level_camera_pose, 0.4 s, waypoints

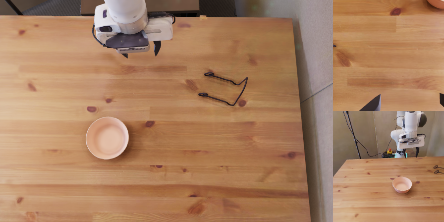R -81 841 382, 8 99 -11, -100 7 -5, 84. Camera 954, 0 97 23, 100 1 0
R480710345508599489400507495084

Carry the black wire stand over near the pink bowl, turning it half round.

R488706343508599491403506476084
